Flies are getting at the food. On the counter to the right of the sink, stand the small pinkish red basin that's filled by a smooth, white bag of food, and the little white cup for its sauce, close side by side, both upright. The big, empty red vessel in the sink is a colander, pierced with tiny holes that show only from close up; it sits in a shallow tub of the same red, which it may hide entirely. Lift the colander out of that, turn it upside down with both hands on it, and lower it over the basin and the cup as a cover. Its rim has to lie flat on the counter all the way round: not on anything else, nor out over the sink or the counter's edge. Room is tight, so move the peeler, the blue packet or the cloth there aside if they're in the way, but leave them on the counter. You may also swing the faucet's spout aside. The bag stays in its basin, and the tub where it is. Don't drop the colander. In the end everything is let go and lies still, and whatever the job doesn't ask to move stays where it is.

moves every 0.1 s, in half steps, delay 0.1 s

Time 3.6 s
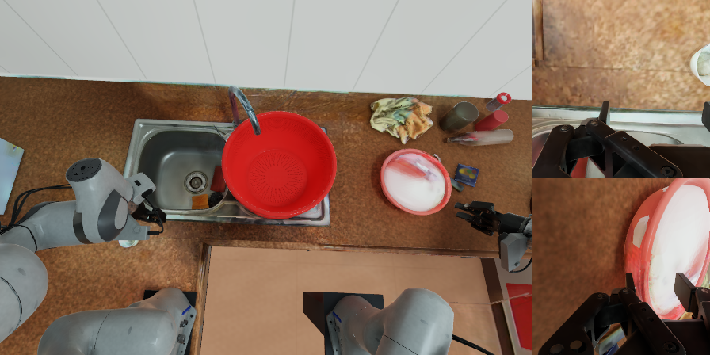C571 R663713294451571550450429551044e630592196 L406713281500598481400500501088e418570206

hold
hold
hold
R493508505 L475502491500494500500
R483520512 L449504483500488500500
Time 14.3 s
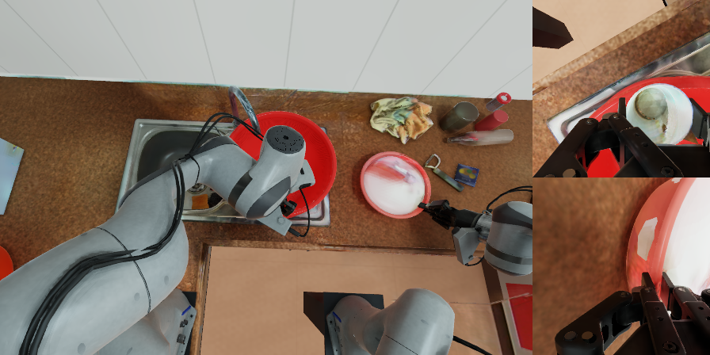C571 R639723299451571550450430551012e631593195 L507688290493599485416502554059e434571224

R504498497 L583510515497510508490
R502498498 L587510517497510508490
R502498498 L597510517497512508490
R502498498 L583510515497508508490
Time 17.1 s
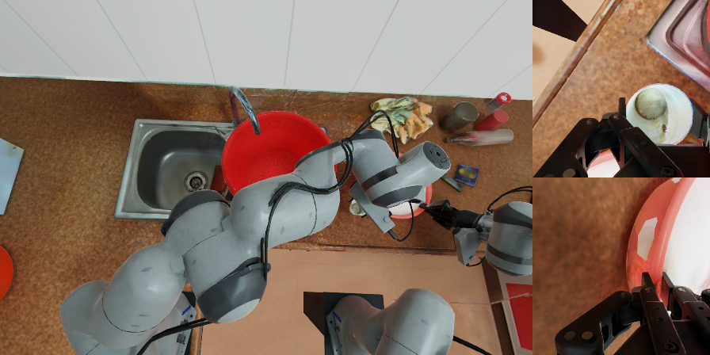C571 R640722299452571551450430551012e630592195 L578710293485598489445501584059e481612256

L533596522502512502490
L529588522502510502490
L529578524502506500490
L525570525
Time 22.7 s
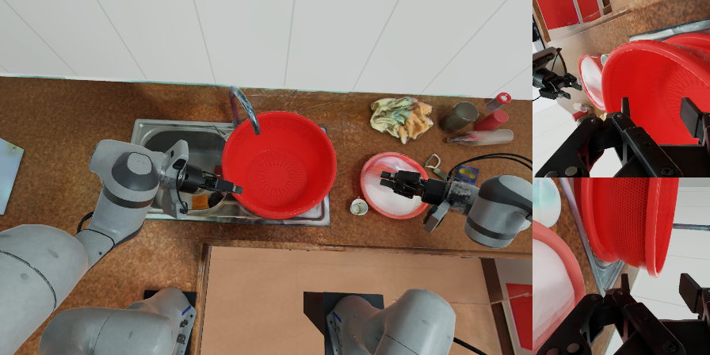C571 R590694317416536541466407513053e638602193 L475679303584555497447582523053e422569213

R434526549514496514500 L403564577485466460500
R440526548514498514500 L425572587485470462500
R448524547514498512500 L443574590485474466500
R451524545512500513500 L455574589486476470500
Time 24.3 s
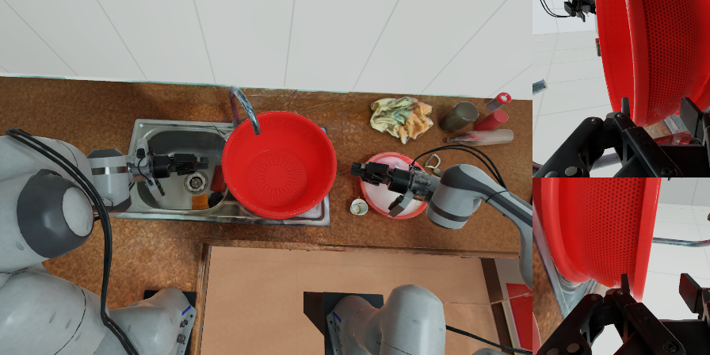C571 R572698326410521537478403501053e650620206 L454701332596524518475597502053e413584261

R494516513 L497494492497494494500
R493510511 L499496490497496496500
R497504506 L501498492
L503496496
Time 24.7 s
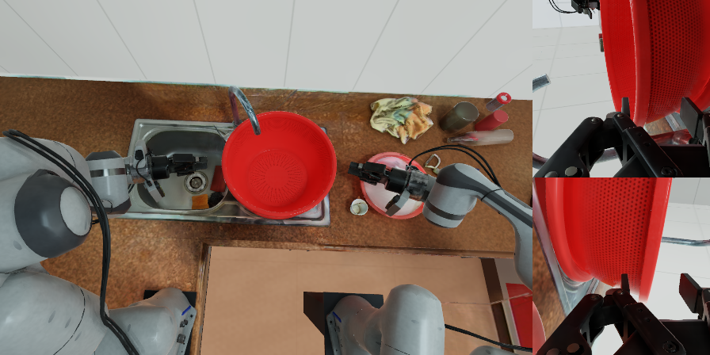C571 R571701328410521538478403501053e650621208 L453701331596522520478597500053e413584260

L504496497
R504498497 L504496499
L502496500
L500496500
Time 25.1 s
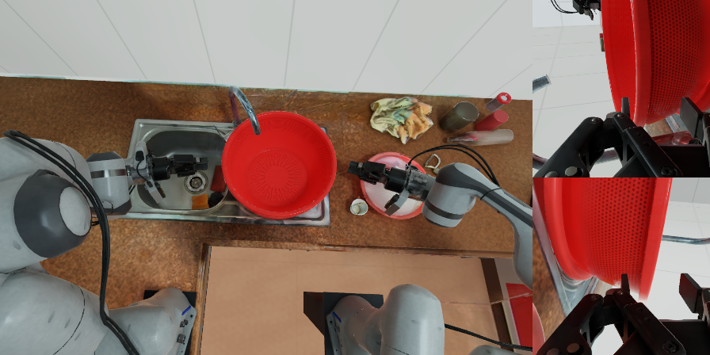C571 R571701328410521538478402500053e651621208 L454701331596521520478598500053e413584260

hold
hold
hold
hold
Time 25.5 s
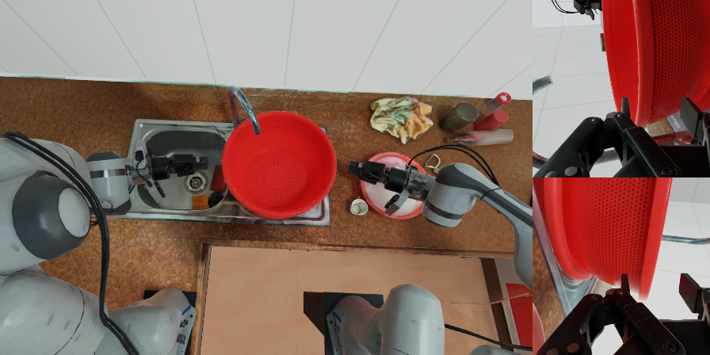C571 R571701328410521538478402500053e651621208 L454700331596521520478598500053e413583260

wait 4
R497498496
R497498496
R497498496
R478502505 L519506506
R459504513 L540508509
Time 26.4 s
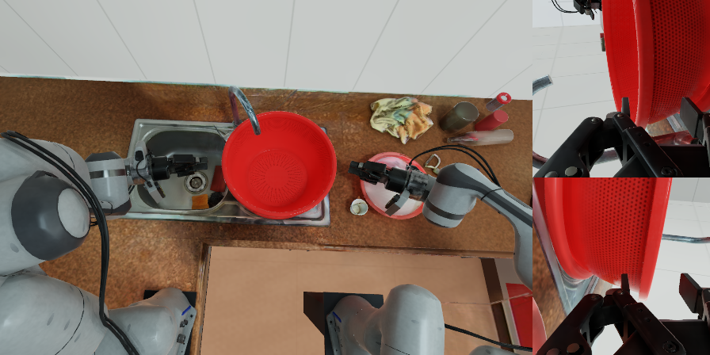C571 R571700328410521539478402500053e651621208 L454700331596522520478598500053e413583260

R448508519 L554510513
R441512528 L560512512
R443514530 L556512511
R447514529 L548514510
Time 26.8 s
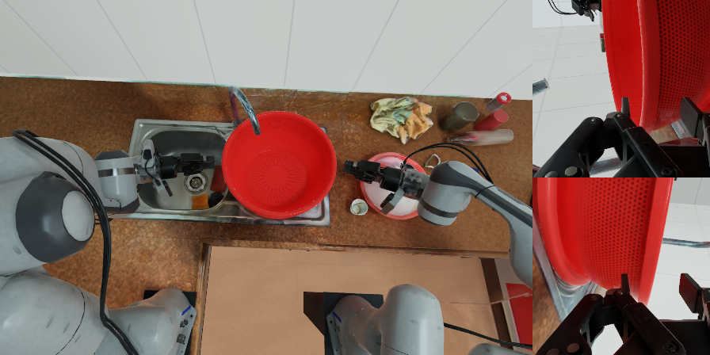C571 R565701330410522537476403501053e651622211 L462701332596522520478598500053e415583260

R455512526 L538514509
R463510523 L529514508
R472510518 L519512508
R480508515 L513512506
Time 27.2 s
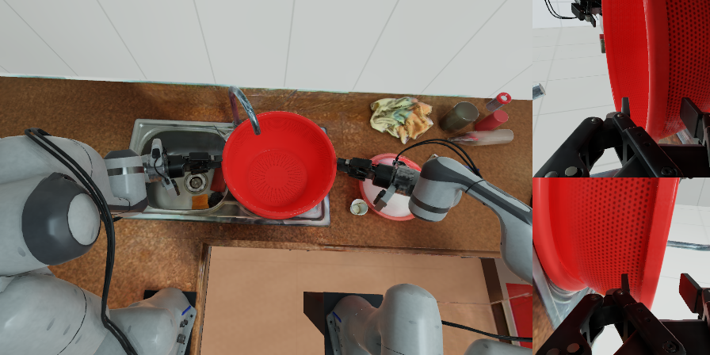C571 R561701332410523537476403501053e651623214 L466701333596522520478597500053e416583260

R485508512501504504460 L509512505498500500460
R487508512501504504460 L507512505498500500460
R487508512500504502460 L507512505498500500460
R487508508500502502461 L505510505500500500462
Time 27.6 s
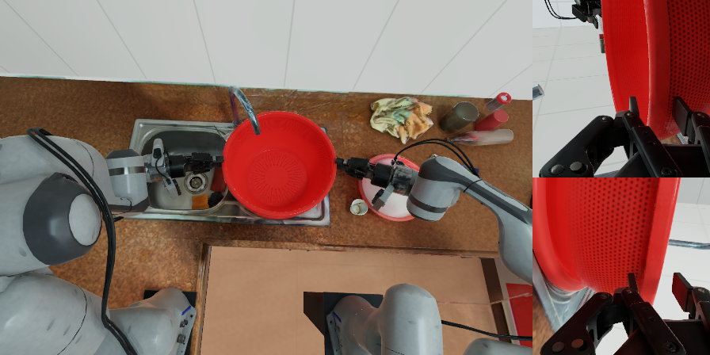C571 R560702332410522538476403501030e651625215 L467702333596522520478597500028e417583261

R489506506500500502470 L503508506500500500472
R494504503500500502479 L501502506500500500482
R494502499500498502482 L503500506502500500482
R494502499500498502482 L503500504502500500482
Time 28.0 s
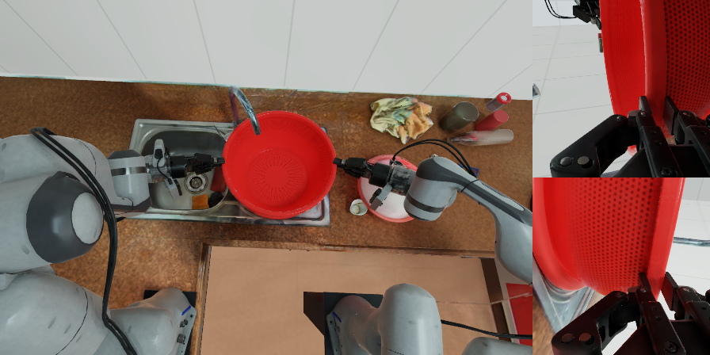C571 R560702333411522539477403501018e652626216 L467702333595522520477597499019e417584261

R494502499500498502482 L503500504
R494502499
R494502499
R494502497
R494502497
R495482491 L503482496500502500490
R496464484498496500490 L504464487498502500490
R499438476496494501490 L505438479496502501490
R500412468492492499490 L508412471494504499490
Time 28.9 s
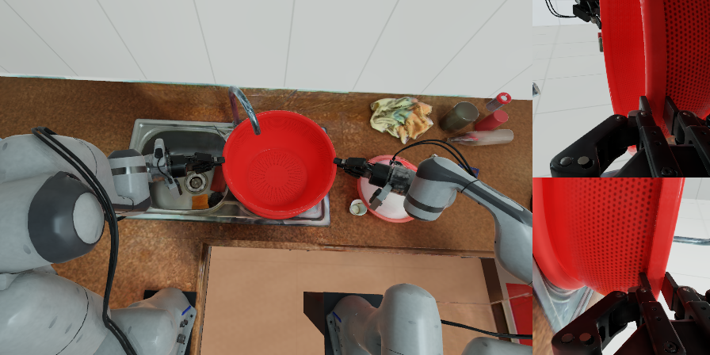C571 R560701334411521540478403501018e652625214 L467701334595522520477597499019e417583259

R500390458488490500490 L509390459490504499490
R501382445486488500490 L509376446488506500490
R497414446486488498490 L505402447488504502490
R494450452488488498490 L502434451492504503490
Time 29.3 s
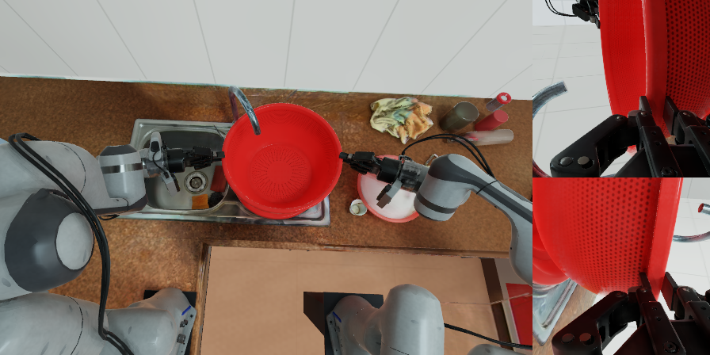C571 R561686332410520539479402502018e650620209 L469688333596521519479598497019e418578252

R491480461489490495490 L500464458492504503490
R490496471492492497490 L498480466494504503490
R491498475492492497490 L498484472494504503490
R493496477492492497490 L501482474494504503490
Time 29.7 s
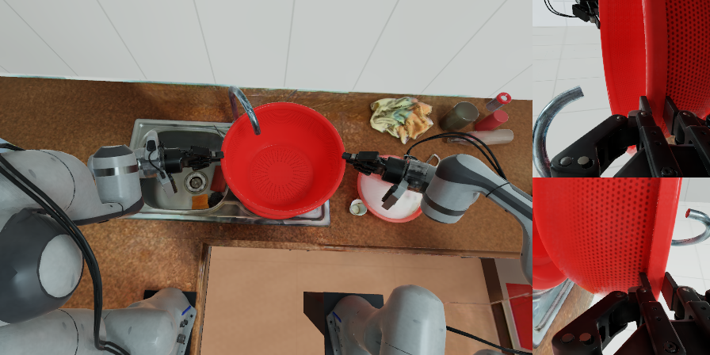C571 R561684330410521538479402504018e648615205 L468686331596522519478597496019e418575246

R493496479494492497490 L501482478
R496496484496494497490 L504484481
R497498490497496496490 L504490487
R497502496 L505496491
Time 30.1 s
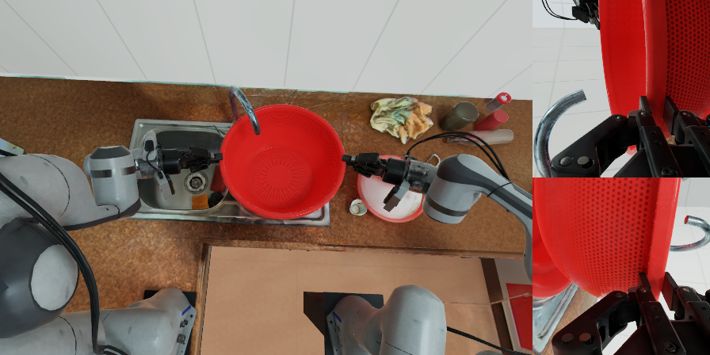C571 R561683327409522534478403506018e647613205 L468684328595524518477597494019e418574243

L503500496
L504500497
R499500504 L504500499
R499500504 L504500499
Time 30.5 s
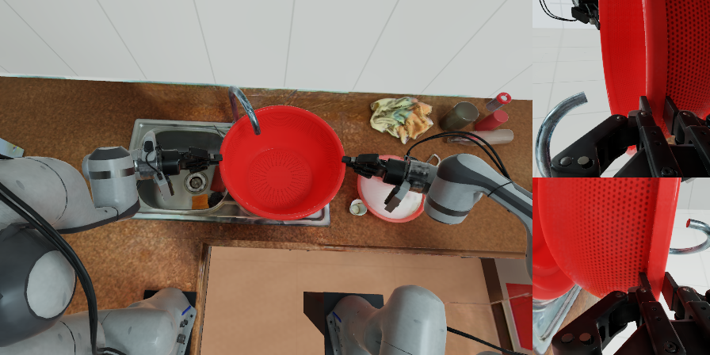C571 R560684326409523534477403506018e645610205 L468683328595525517476597494019e418574241

R499500504 L504500501
R504488485486498504490 L512488480485504494490
R512476466471494506490 L517478461471504492490
R519466449457492510490 L527466444456506490490
R527460442451490509490 L534458435450506487490
R535460443447490509490 L542454434448506485490
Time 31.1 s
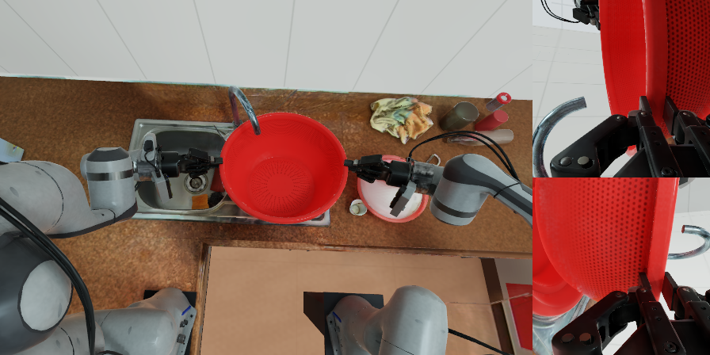C571 R562680320407524526481404523018e641604202 L470681322596526512478595477018e419572238

R539460446447490511490 L546452435447504483490
R546462452447490511490 L553452441447504483490
R551462457447492513490 L557450446447504483490
R558460464447492513490 L565450455445502483490
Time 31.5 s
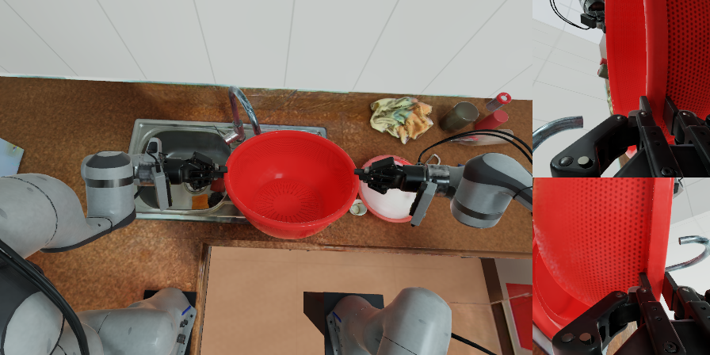C571 R567675311404524515485414548018e634596199 L475676312597523504482586453018e420571231

R565460469448494515490 L571450460445502481490
R570464477448494515490 L576452468445500481490
R574466480448496517490 L581454475447498479490
R579468485448498517490 L584456483447496479490
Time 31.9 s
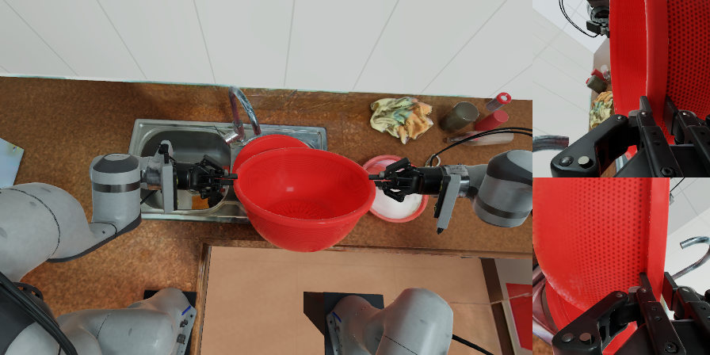C571 R576669305402521506489429570017e631593199 L484671306598519497484570431018e421570227

R579470489448498519490 L587456486447494479490
R580476493448498519490 L588458492445494479490
R580478497448498519490 L586460497445492479490
R581484499448500519490 L589462500445490479490
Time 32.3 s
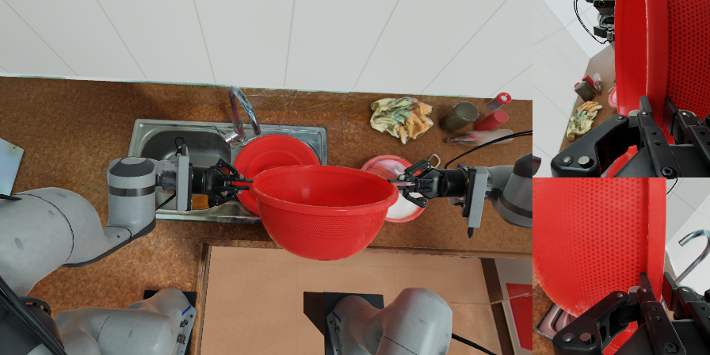C571 R588665301401514502494450587017e632593201 L495668302599513494489550414017e423570226

R583486501448500521490 L589466504445490481490
R584492507446502521490 L590474508445490481490
R584498511447504523490 L593482514445490483490
R587506519446504519490 L593494520444490487490
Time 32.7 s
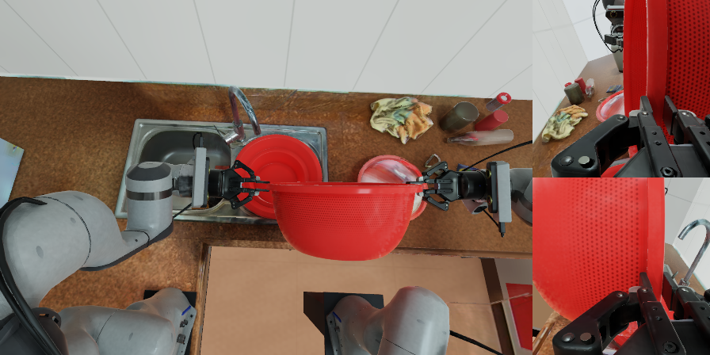C571 R599663299400508500498476597016e634595203 L507664300600505496495525403017e425570226

R590512522446504517490 L596506524442492492490
R591520528445502513490 L597514531443492494490
R593528530445502511490 L600520537443494494490
R593536532445502511490 L599526543441494496490
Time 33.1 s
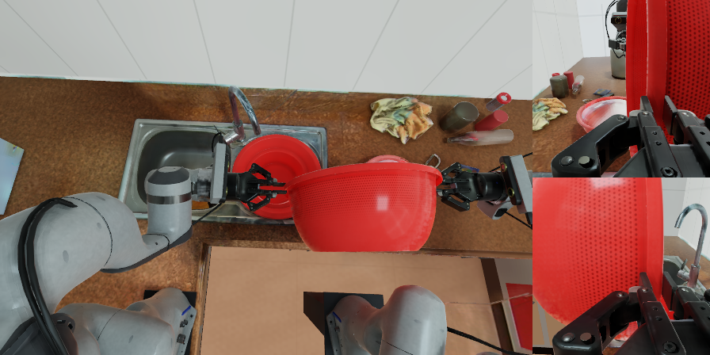C571 R611663299400504500500504600017e638599207 L518664298600502497497497400017e428570228

R593542532443502510490 L599532547441494496490
R593548532443504512490 L599536549441492496490
R593552532443508514490 L598542552441490496490
R591556532445512513490 L596546554441484496490
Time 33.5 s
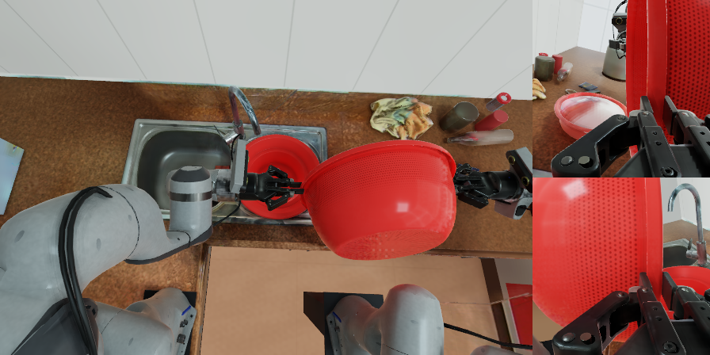C571 R622666301400503501502531595017e642605210 L530667299600501497497469405017e432572235

R589560533446516515490 L594550556443482495490
R587564533444518516490 L590554557443478495490
R587568535444520516490 L588556557443478497490
R584572539443522514490 L584560557443478497490
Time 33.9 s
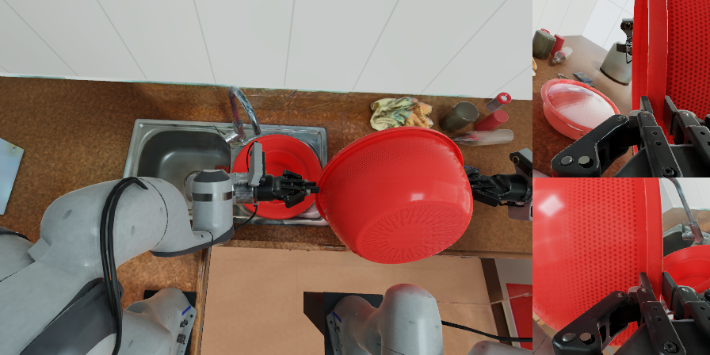C571 R633671303400502507507556583017e646611213 L541672302600500503503444417017e436575241

R582574544445522513490 L582564558443478499490
R578580544445524511490 L579570560444476501490
R575586545445524509490 L573576563442476502490
R571594545442526506490 L569584563442474504490
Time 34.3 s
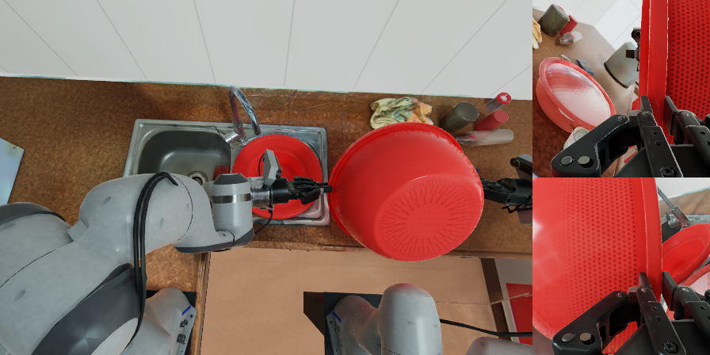C571 R643678305401503515512576564017e648616215 L551679304600503509508424436017e441578247

R567600548442526504490 L565590564442474506490
R563606550442528502490 L561594565443476508490
R561610550443528499490 L559596563443476508490
R557610549447526497490 L552594560445478509490
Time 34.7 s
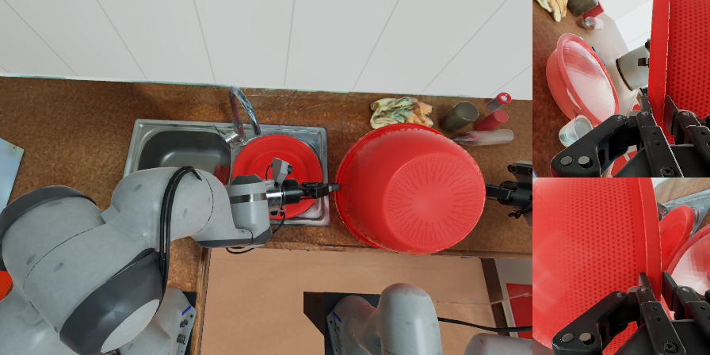C571 R650686308403509522517590540018e649620217 L558688307598511515516409460018e446582253

R550606546451524496490 L548590556451480509490
R544598541459520495490 L541582551459482508490
R533582534471516498490 L532564546471484506490
R528578531475514497490 L528558543476486505490
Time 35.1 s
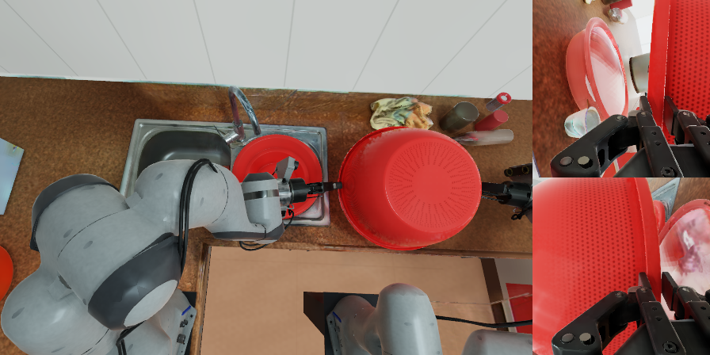C571 R655694311405516526521596519018e650622220 L562696311597518517521404481018e449587257

R525576525477512497490 L523554539478486505490
R523576523479512497490 L523554537478488505490
R521576521481510496490 L521552536480488505490
R521576519481510496490 L521552534480488505490
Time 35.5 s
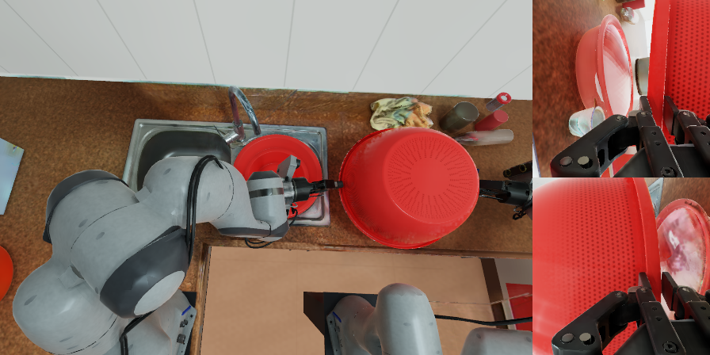C571 R657696313406519528523597510018e650622221 L564700312596521517523403489018e451589260

R521576519483508496490 L518550532482488504490
R520578517483508496490 L518550532482490504490
R518574516485508496490e513544510 L518546530484490504490
R516570514490506497490e513542508 L516540528488492504490
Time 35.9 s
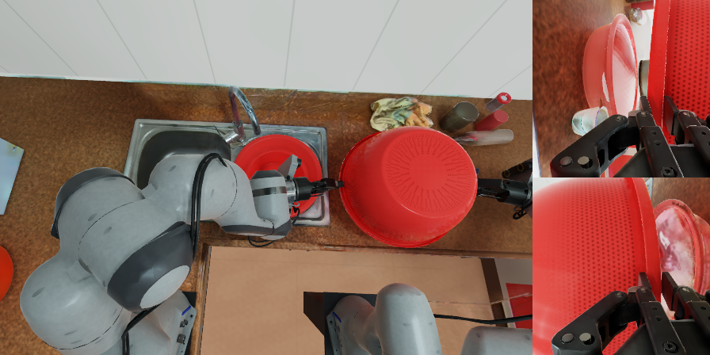C571 R658699314407522528524597504018e650623222 L565703313596523517524403496019e451590261

R514564512492506497490 L514536526492492503490
R514560512496504497490 L514530526494492503490
R511558511496504499490 L512528527496492503490
R511556511496504499490 L512528527496494503490
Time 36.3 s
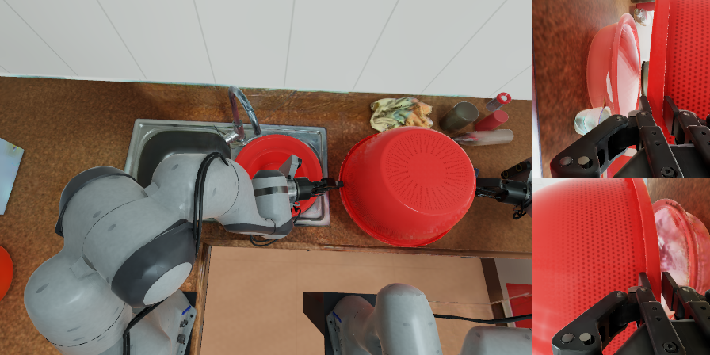C571 R658700314407523529524597501018e650624223 L565704313595524518525403498019e452592262

R509552509 L509524525496494501490
R507542507 L507518521498494500490
R504526503 L504506516
R502512502 L503496510
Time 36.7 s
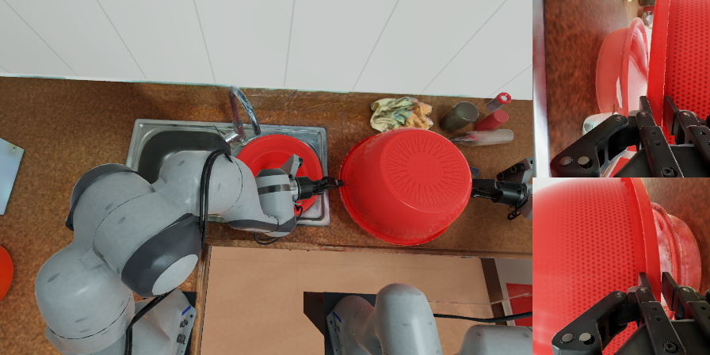C571 R660707316408523530524597499018e651628223 L566708316595526519527404501019e453594264

L501490504
R499496496 L500488500
R497496494 L500490498
R497496492 L499490496
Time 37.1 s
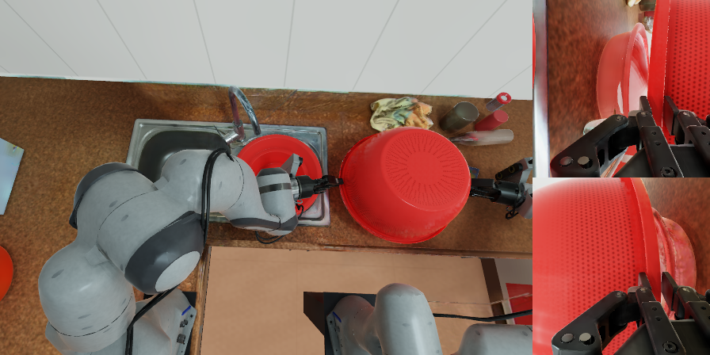C571 R660707317408523531524597499018e651629224 L567708317594526520526404501018e454595265

R497496490 L497492496
R497496490 L497492496
R497496490 L497492496
R495496491 L497492496
R495498493 L497494496
R493498493 L495496495
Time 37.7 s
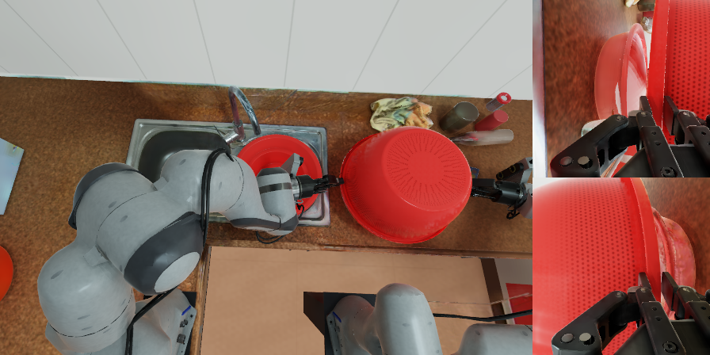C571 R661707316408524530525597499018e651629224 L567707317595526520526403500018e453594265

R493500495 L495500495
R494500497 L496500497
R494500499 L496500497
R494498501 L498500498
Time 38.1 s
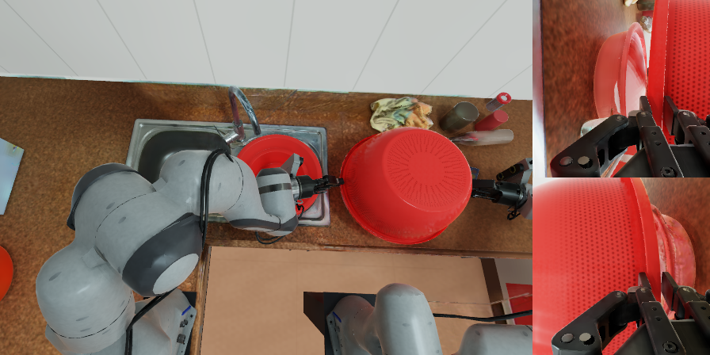C571 R660707315408524530525597499018e651628224 L567707316594526520526404500018e453594264

R496498501
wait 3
R499522504501500496490 L500526502498500502490
R499546504501500494490 L500550502499500504490
R501564506501502490490 L501568504499500508490
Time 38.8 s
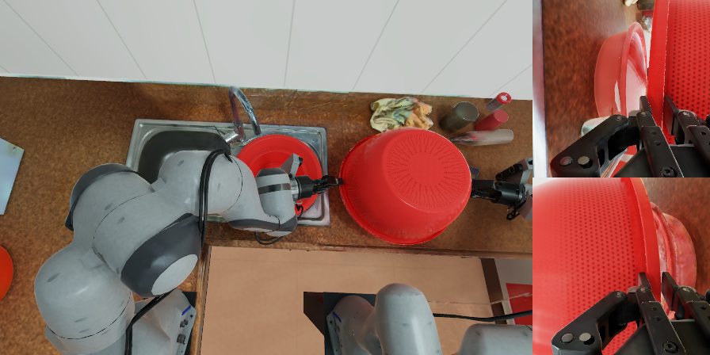C571 R660708315408525529526597499018e651628224 L566708316594526520527404500018e453594265

R503572510501502490490 L503578506499500508490
R506562513501504492490e510534499 L507570509499500508490
R508554515503504494490e511536494 L510566511499500508490
R510544517503504496490 L511558511499500508490
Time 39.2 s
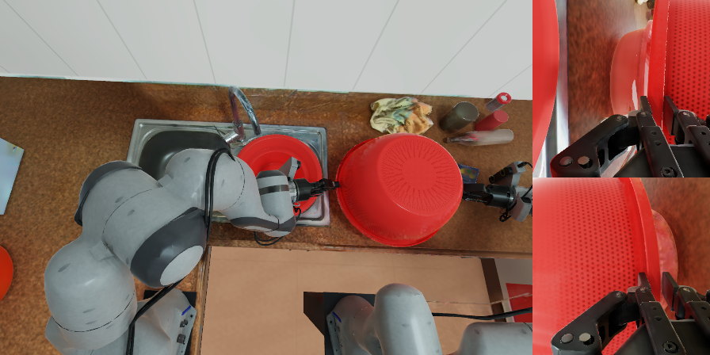C571 R659717314409530527531595499019e651629225 L565715316594528520529404500018e454597267

R510536517504506497490 L511554511499500508490
R511530519504506499490 L511548511499500508490
R511528519504506499490 L511548511499500508490
R511526519504506499490 L511548509499500508490
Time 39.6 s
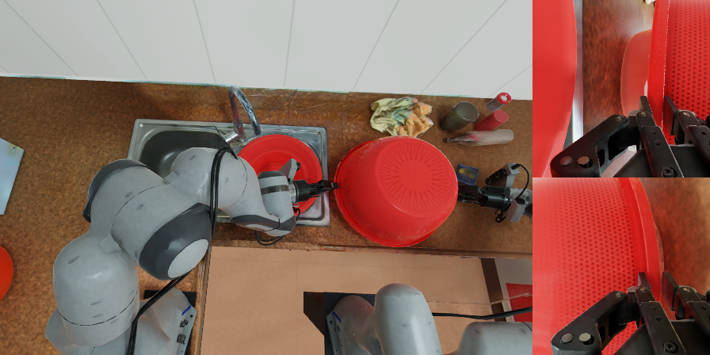C571 R659721314409532527533595498019e652631225 L565718316594529520530405500018e455600269

R511526519506506499490 L511548507499500510490
R509526519506506499490 L511548507499500510490
R509520519504506499490 L511542505499500510490
R509516519504506499490 L511538505497500508490
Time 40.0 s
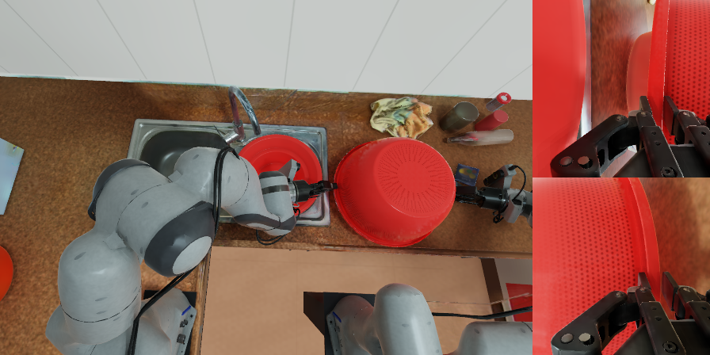C571 R659724314410533527534594499019e652632225 L565721316593530520530405499018e456601270

R509510519504504501490 L511534505497500508490
R509508519504504501490 L511532505497500508490
R507508519504504501490 L509532505497500508490
R507508519504504501490 L509532505497500508490
R507508519504506501490 L509532505497500508490
R507508519504506501490 L509530505497500508490
R509508523504506501490 L511536507497500508490
R509510525504506501490 L511540511497500508490
R512510527504506501490 L514544512497500508490
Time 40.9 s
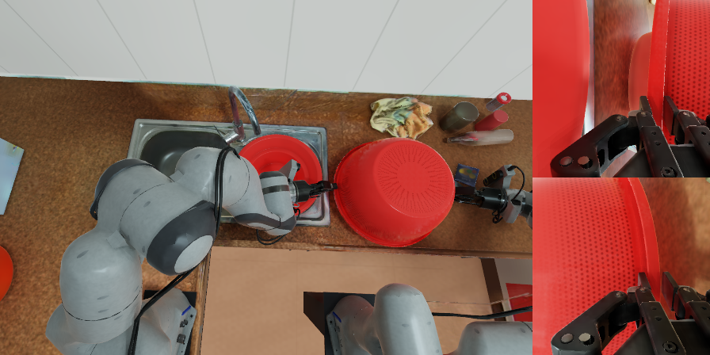C571 R659724314410534527535594499019e652632225 L565721317593530520530405499018e456602270

R512510531504504503490 L514546514497500508490
R512510531504504503490 L514548514497500508490
R512510531504504503490 L514550514497500508490
R510508527503504504490 L513546510497500508490
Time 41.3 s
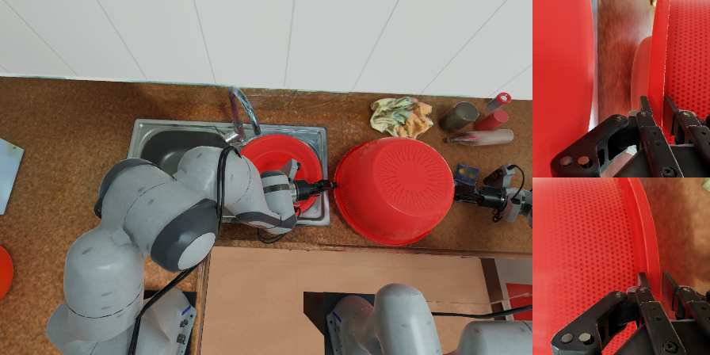C571 R660725315410534528536593499019e652633226 L566723318593530521530405499018e457603271

R509506523503504506490 L511542507497500508490
R509506521503504506490 L511540505497502508490
R507504519503504506490 L508538503497502508490
R506504517503504506490 L508536501497502508490
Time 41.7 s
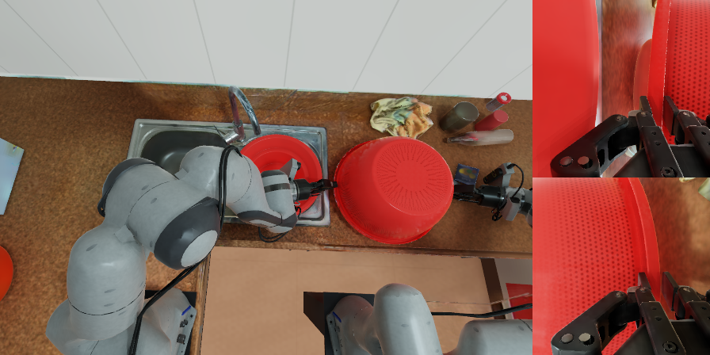C571 R660725316410535528536593499019e652634227 L566724319593529521530405499018e457604272

R506502517503504506490 L508536501497502508490
R506502517503504506490 L508534501497502508490
R506502517503504506490 L508534501497502508490
R504504516502504502490 L510540499498502514490
R504508514503504496490 L512546498496502519490
R502510514503504492514 L512550496497502525514
R500512512502504488500 L511552494497502527500
R500508512502504486500 L511552494497500527500
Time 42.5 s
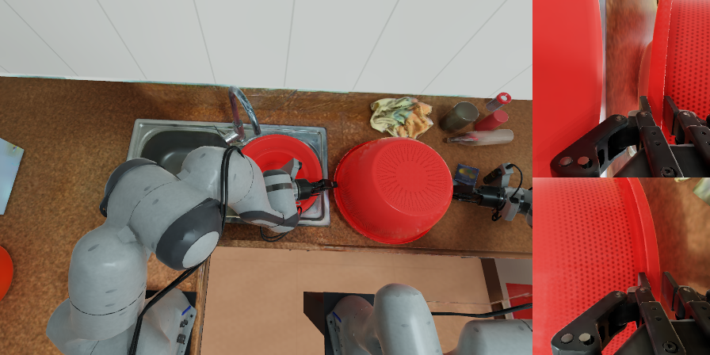C571 R660728316412538527539592500027e652633227 L567726319592535520536407499027e458605271

R500504512502506484496 L509548495495500527495
R500502512500506486489 L508546497495500525490
R497506508500506486492 L506544497495498523493
R499510508500506488500e499482478 L506540497495498521500
